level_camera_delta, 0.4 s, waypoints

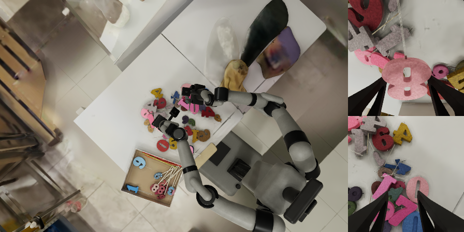R 86 1257 191, -56 82 11, 12 -6 99, 47. L -61 1289 31, -20 98 8, 78 21 -60, 64. Camera 1366, 0 100 6, 100 0 0

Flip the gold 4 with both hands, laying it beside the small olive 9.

R454512470495520499501 L533479465495535496459
